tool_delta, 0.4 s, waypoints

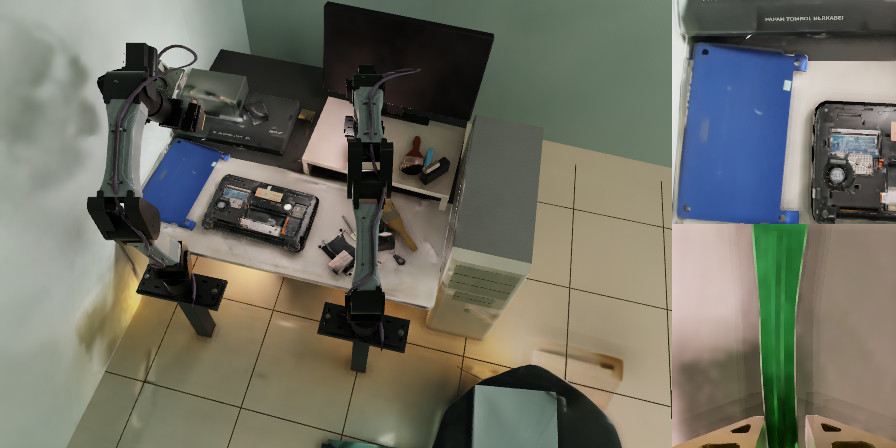R 69 1183 932, 0 100 7, 99 1 -11, 14. L -366 978 854, 11 88 46, 98 -1 -22, 94. Camera 1284, 0 86 51, 100 0 0

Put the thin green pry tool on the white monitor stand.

R498502515499497500486 L500500500
